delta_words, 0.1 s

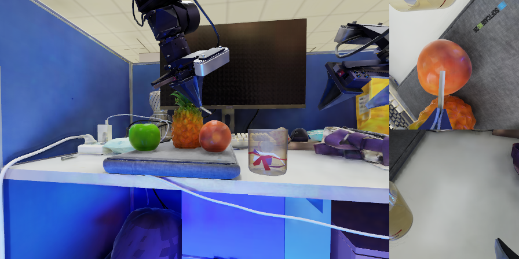R 267 -37 309, -10 52 85, 99 2 11, 87. L 8 -54 410, 40 86 31, -70 51 -51, 3. Camera 99, 0 2 100, 100 0 0

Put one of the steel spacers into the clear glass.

R right 13 up 5 tipaway 3 cw 3 open 1 L right 22 down 2 near 10 tipaway 5 cw 8 tipleft 5 close 3
